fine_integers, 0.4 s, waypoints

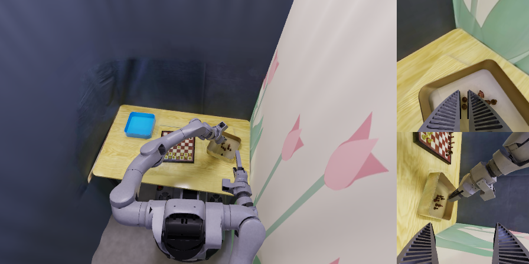R 369 -254 213, 94 2 -34, 34 2 94, 119. L 606 -218 57, 37 -44 -82, -76 -65 1, 14. Camera -187 -29 1333, 55 -1 -83, 2 -100 3
36890,-25421,21339,14385,14811,10277,11880,60624,-21820,5694,25177,-11663,7865,1394

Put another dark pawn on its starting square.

36890,-25421,21339,14385,14811,10277,11880,60819,-22258,2784,25117,-11748,7948,1361
